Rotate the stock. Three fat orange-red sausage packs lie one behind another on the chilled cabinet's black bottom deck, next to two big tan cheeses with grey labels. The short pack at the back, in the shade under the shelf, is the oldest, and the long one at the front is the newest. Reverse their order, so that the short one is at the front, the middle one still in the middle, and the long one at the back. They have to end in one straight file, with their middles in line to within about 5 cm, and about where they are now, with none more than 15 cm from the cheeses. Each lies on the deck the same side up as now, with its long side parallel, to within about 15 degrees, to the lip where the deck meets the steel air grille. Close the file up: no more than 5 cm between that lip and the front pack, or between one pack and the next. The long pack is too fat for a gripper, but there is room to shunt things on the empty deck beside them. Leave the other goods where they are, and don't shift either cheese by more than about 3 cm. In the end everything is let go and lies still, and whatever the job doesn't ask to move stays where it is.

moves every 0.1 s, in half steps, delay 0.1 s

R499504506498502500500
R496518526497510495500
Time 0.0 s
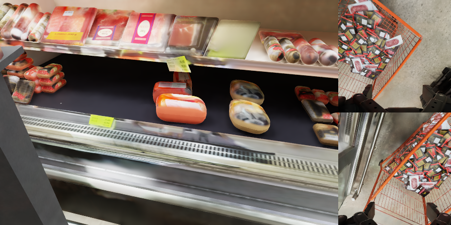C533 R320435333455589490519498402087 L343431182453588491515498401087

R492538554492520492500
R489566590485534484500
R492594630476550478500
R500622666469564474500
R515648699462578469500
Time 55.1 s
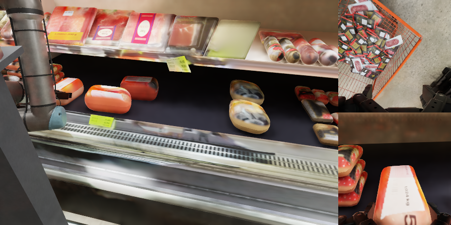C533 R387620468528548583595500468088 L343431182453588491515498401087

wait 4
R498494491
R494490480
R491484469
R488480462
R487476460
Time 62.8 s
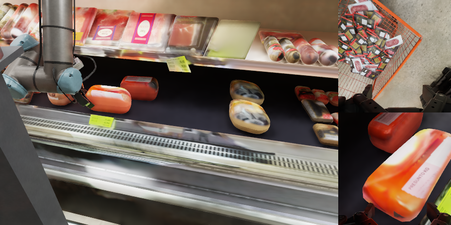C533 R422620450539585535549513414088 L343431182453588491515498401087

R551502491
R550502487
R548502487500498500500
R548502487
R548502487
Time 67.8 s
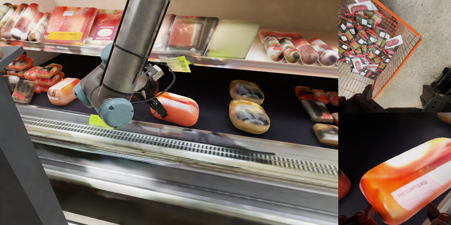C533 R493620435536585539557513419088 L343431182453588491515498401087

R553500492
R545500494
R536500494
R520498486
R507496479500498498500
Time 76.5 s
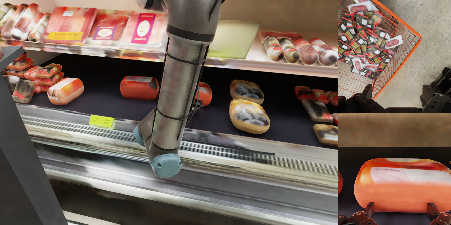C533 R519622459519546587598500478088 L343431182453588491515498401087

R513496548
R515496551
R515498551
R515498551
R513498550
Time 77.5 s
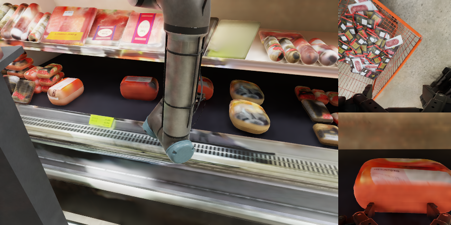C533 R523621473519546587598500478088 L343431182453588491515498401087

R507498530
R508498528
R506498526
R505500524
R505500522
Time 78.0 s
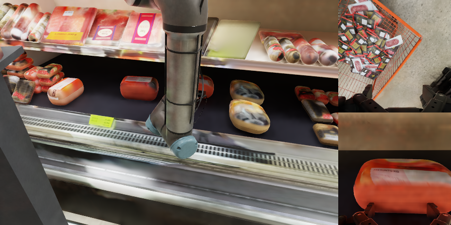C533 R524621477519546587598500478088 L343431182453588491515498401087

R504500519
R504500517
R503500515
R501500515
R501502513
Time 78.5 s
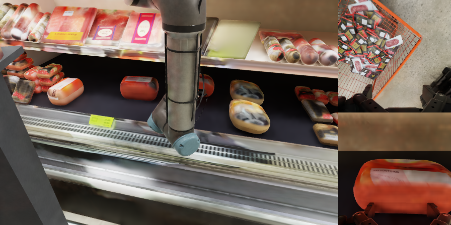C533 R525621480520545587598500478088 L343431182453588491515498401087

R501502513
R502502511
R502502511
R500502510
R500502510
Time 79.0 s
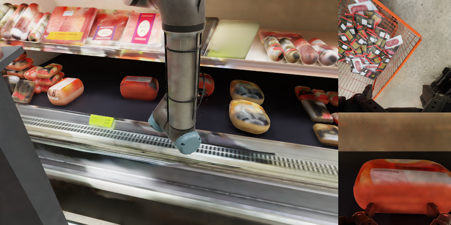C533 R525621481520545587598500478088 L343431182453588491515498401087

R500502510
R500502508
R500502508
R500500508
R500500508
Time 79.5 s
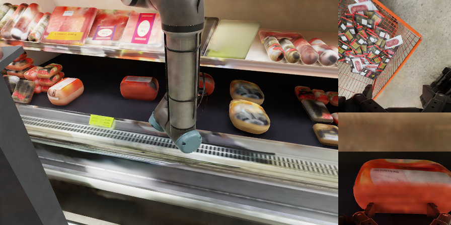C533 R525621482520545587598500478088 L343431182453588491515498401087

R500500508
R501500506
R499500506
R499500504
hold
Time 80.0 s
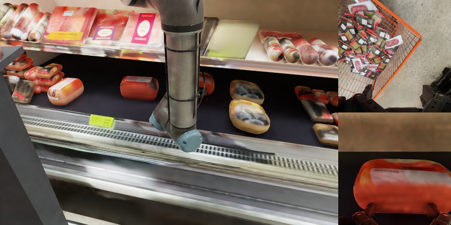C533 R525621483519546587598500478088 L343431182453588491515498401087

hold
R499502487500502500500
R495504443500510502500
R486504384498524501500
R473498317495538503500
R456482266493550504500
R438456237493558504500
R446456290495548505500
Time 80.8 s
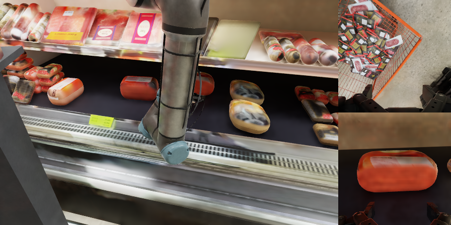C533 R523621465530547583594500465088 L343431182453588491515498401087

R438432297495550505500
R437416313497548505500
R439406328497546503500
R448416361497538503500
R465436405498526501500
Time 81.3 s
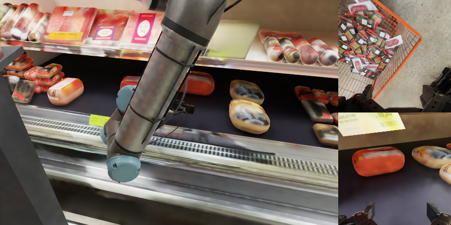C533 R514612434549550571582501443088 L343431182453588491515498401087

R478458444498516501500
R488476471500508502500
R495486486
R497492493
R499496496
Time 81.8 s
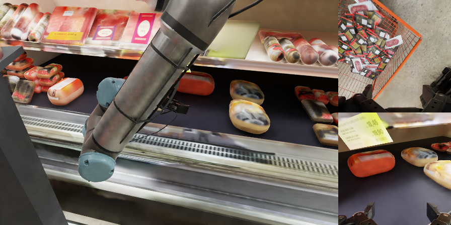C533 R510606425555551566576501436088 L343431182453588491515498401087

R499496498
hold
hold
hold
hold
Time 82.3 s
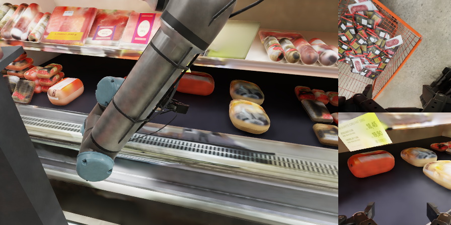C533 R510605424555551566576502435088 L343431182453588491515498401087

hold
R497504505
R488512516498500501500
R474524531495502503500
R458536550492504506500
R437548567490506508500
R415556583488508507500
R394558592486510507500
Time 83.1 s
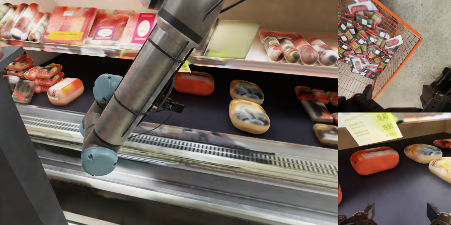C533 R506608430554554564575502434088 L343431182453588491515498401087

R376556599489512504500
R359550601490514500500
R344542597495514497500
R333530591499516494500
R326518579504516491500
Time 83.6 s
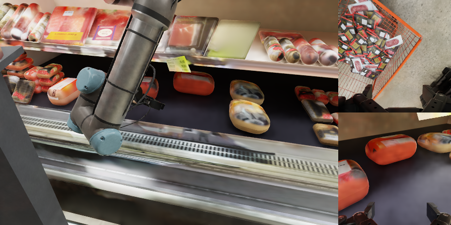C533 R487616445557559557571499430088 L343431182453588491515498401087

R324506566509514488500
R327496554511514486500
R337488540513512487500
R353484530515510487500
R377484518515508489500
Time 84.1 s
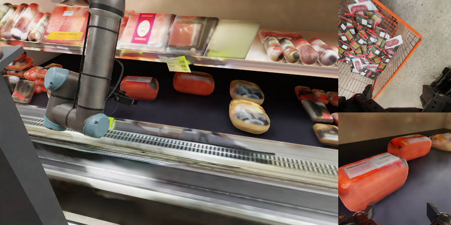C533 R462617454565553555566498425088 L343431182453588491515498401087

R409488510512504493500
R441492505509502496500
R467496502
R484500500
R492500500
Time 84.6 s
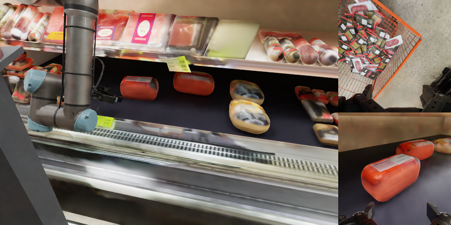C533 R449615456568548556564500423088 L343431182453588491515498401087

R496502501
hold
hold
hold
hold
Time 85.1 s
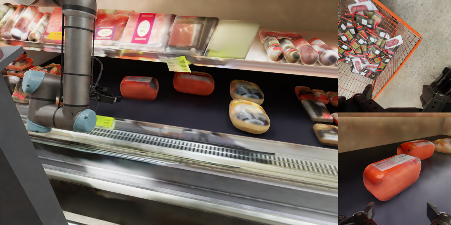C533 R448615456568547557564500423088 L343431182453588491515498401087

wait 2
R504502509
R507506522
R511508533500502500500
R509506531
R510506535
R512506538
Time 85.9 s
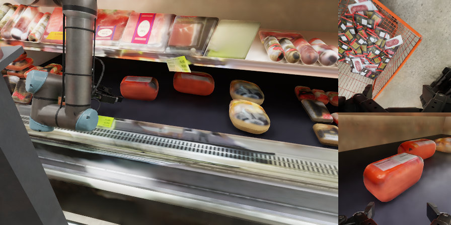C533 R449616459568547556564500423088 L343431182453588491515498401087

R511508542
R508504535
R510506537
R512506538
R513506542500502500500
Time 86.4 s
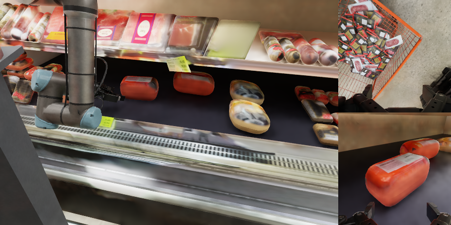C533 R450618464568547556563500423088 L343431182453588491515498401087

R510504535
R510506537
R511506540
R513508542
R510504535
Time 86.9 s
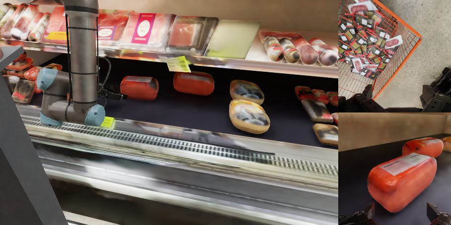C533 R452619469569548555563500422088 L343431182453588491515498401087

R517502535
R521500532
R527500533
R533498524
R540498513
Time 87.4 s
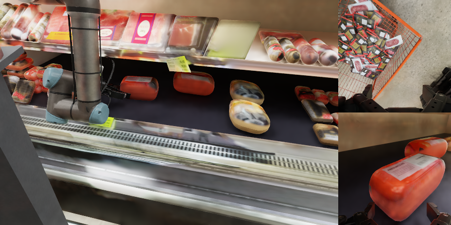C533 R454621474569548555563500422088 L343431182453588491515498401087

R544496504
R548496499
R549496493
R550496489
R550498487
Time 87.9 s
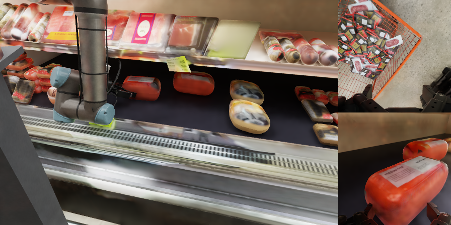C533 R461620475568548555563500422088 L343431182453588491515498401087

R546498486
R545500484
R545500484
R547500484
R547500482
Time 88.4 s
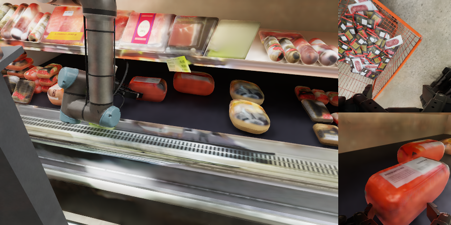C533 R468620474568547555563500422088 L343431182453588491515498401087

R547500482
R547500482
R549500483
R545498484
R545498484
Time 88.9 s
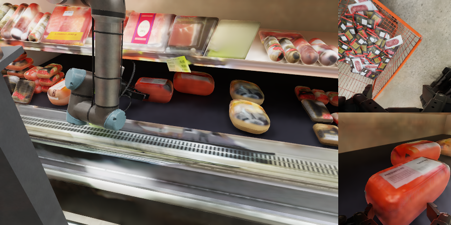C533 R475620472568547555563500422088 L343431182453588491515498401087

R545498484
R547500484
R547500484
R549500485
R549500485
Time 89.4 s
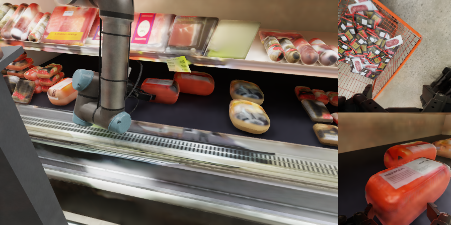C533 R482620470568547555563500422088 L343431182453588491515498401087

R549500483
R545500484
R545500484
R545500484
R547500484
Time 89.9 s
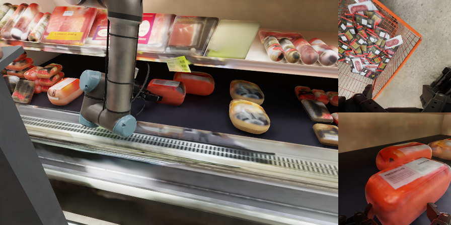C533 R489620468568547555563500422088 L343431182453588491515498401087

R549498485500498498500
R549498485
R551498485
R550498487
R546498488
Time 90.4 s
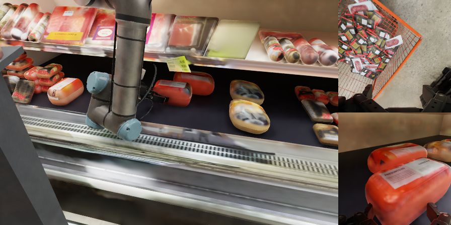C533 R496620466568547556563500423088 L343431182453588491515498401087

R546498488
R546498488
R548498487
R548498487
R546498488
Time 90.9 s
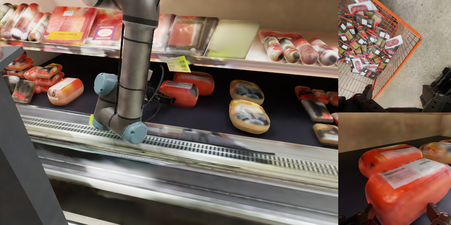C533 R502620464568547556564500423088 L343431182453588491515498401087

R543498490
R541498491
R537496492
R534496494
R532496493
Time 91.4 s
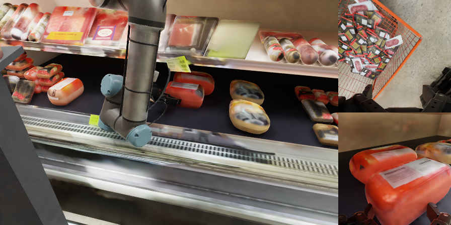C533 R508621462568547556564500423088 L343431182453588491515498401087

R528496494
R524496495
R521494497
R507486496
R496478493
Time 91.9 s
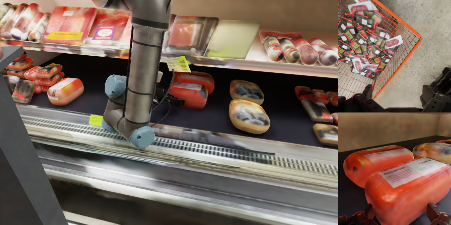C533 R511621461568547556564500423088 L343431182453588491515498401087

R486470491
R479470491
R483476494
R486484497
R492490498
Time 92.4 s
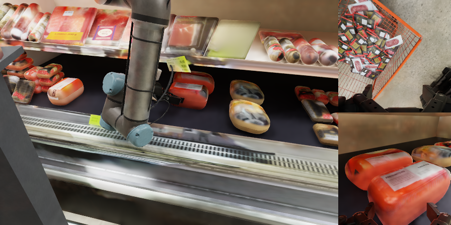C533 R510618460568547556563500423088 L343431182453588491515498401087

R496492499
R498496500
hold
hold
hold
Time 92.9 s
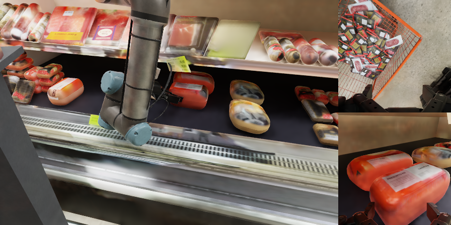C533 R509616460568547556564500423088 L343431182453588491515498401087

hold
R477498503500498502500
R410486506501494506500
R316466504502488511500
R221438490502484517500
R257444486501486515500
R214422460501482515500
R289438463502486511500
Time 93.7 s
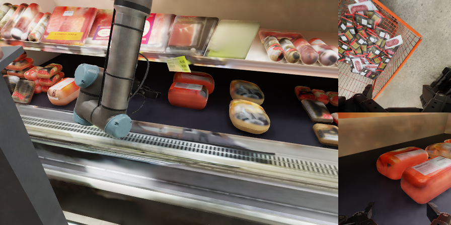C533 R486612461563550560567504426088 L343431182453588491515498401087

R260416438501484513500
R255400416501482513500
R303414428500486510500
R318410419500486510500
R362426431499488506500
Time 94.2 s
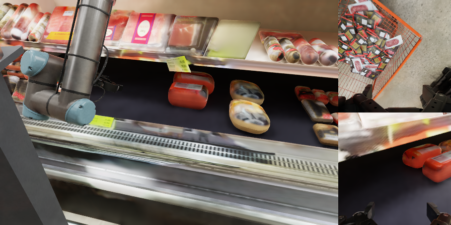C533 R447599452554553565573509432088 L343431182453588491515498401087

R405446449499492504500
R442466466
R470480481
R486490491
R493496496
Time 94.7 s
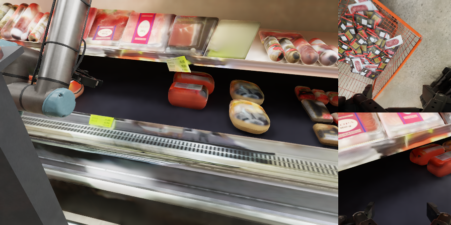C533 R433591444550555567576510435088 L343431182453588491515498401087

R497498497
hold
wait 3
R481508510498494501500
R431528531491482502500
R356554555484462500500
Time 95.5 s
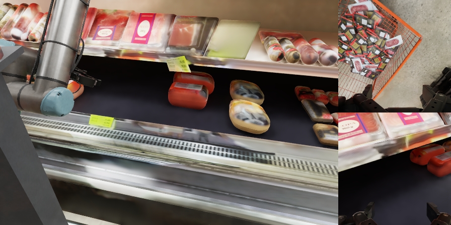C533 R432591444549555567576510436088 L343431182453588491515498401087

R280576572477444501500
R305564561480452499500
R269568555478446497500
R265562540479446495500
R290554527481452495500
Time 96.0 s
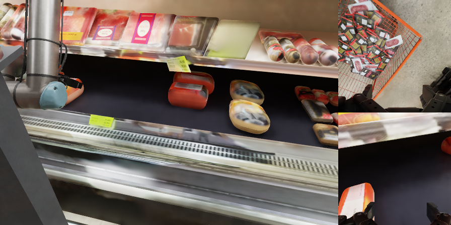C533 R405600452533562571589505454088 L343431182453588491515498401087

R344538517487466495500
R401524510490478498500
R445512506496488499500
R472506504
R486502505
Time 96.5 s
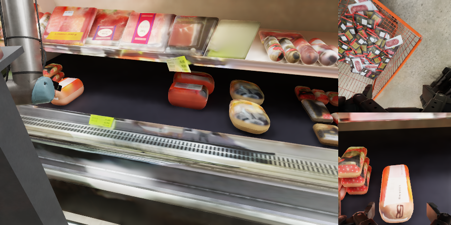C533 R384606454522567571595500470088 L343431182453588491515498401087

R493500504
R497500503
hold
hold
hold
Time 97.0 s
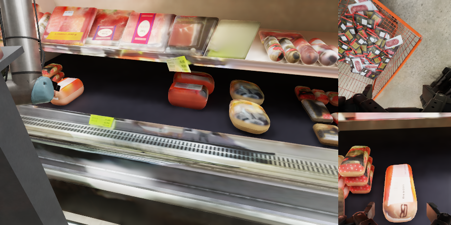C533 R382606455521567571596500471088 L343431182453588491515498401087

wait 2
R504508509
R506516518
R506516518
R508524520
R509528525
R510532527
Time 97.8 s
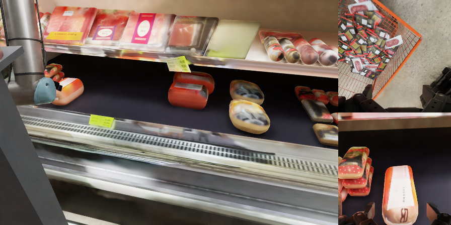C533 R383607457521567571596501471088 L343431182453588491515498401087

R507526522
R509528525
R509530525
R508532528
R507528524
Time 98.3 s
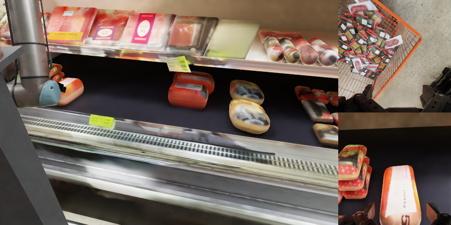C533 R385611462521567571596501471088 L343431182453588491515498401087

R509530525
R508530527
R509528523
R506526520
R505522515
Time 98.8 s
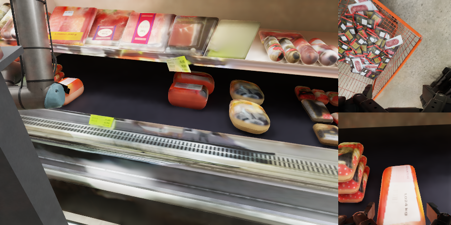C533 R386615465521567571596501471088 L343431182453588491515498401087

R504518511
R504516509
R503512507498500500460
R501508502498500500460
R500506500498500500460
